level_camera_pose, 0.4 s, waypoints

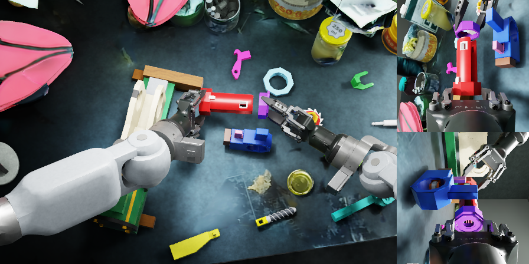R 148 1188 446, -82 9 57, -7 -100 6, 55. L 13 1191 452, 39 67 63, -2 69 -72, 56. Camera 1278, 0 95 31, 100 0 0
R537797362418509557493400506055 L503798363539567563498569428056

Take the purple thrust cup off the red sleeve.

R535782353419534548458409493013 L503798363539567563498569428015
